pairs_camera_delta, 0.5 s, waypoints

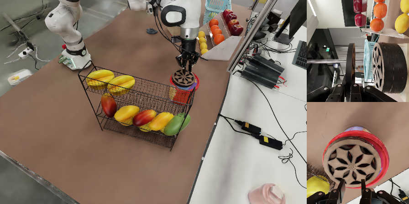R 188 -178 919, 6 81 59, 93 -26 26, 32. L 148 -802 1324, 96 -18 20, -6 58 81, 10. Camera 871, 6 -58 -81

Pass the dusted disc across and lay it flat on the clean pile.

R: position x=+18 y=+51 z=-21 rotation rx=-0.1 ry=+0.1 rz=-0.1 grip=+1 | L: position x=-2 y=+22 z=+31 rotation rx=+0.0 ry=-0.1 rz=-0.1 grip=-10
